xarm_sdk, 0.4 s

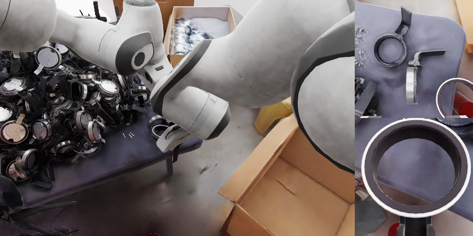R 417 -13 80, -13 43 -89, 68 -62 -40, 20. L 529 58 190, 0 -1 -100, -82 -57 1, 45. Camera 32 -32 696, 62 2 -78, 2 -100 -1
right.set_servo_cartesian([416.6, -13.3, 79.8, -155.9, -11.9, 42.2])
right.set_gripper_position(222)
left.set_servo_cartesian([528.8, 57.8, 189.7, 179.5, -0.4, -55.4])
left.set_gripper_position(488)

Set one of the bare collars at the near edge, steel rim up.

right.set_servo_cartesian([398.2, 29.7, 66.0, -173.4, -12.2, 38.1])
right.set_gripper_position(152)
left.set_servo_cartesian([530.4, 59.8, 189.2, 180.2, 0.1, -55.2])
